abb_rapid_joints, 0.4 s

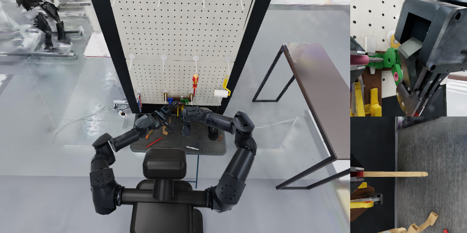R joints -87 -32 102 -87 46 -19 57, 585 -102 285, 55 0 -83, 0 100 0, 8. L joints -53 27 -73 -76 -33 5 11, 637 -35 346, 73 -68 3, 4 0 -100, 15. Camera -149 -43 1369, 55 1 -83, 3 -100 1
T_ROB_R: MoveAbsJ [-86.8,-32.4,102.0,-87.4,46.2,-18.5,56.8], vmax, fine, tool0;
T_ROB_R: g_MoveTo 8.1;
T_ROB_L: MoveAbsJ [-52.7,26.6,-73.5,-76.4,-33.3,5.4,11.2], vmax, fine, tool0;
T_ROB_L: g_MoveTo 14.8;

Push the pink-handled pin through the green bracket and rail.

T_ROB_R: MoveAbsJ [-88.2,-31.7,101.5,-85.2,45.3,-20.2,56.6], vmax, fine, tool0;
T_ROB_R: g_MoveTo 0.0;
T_ROB_L: MoveAbsJ [-52.5,26.5,-73.4,-76.4,-33.4,5.4,11.3], vmax, fine, tool0;
T_ROB_L: g_MoveTo 0.0;
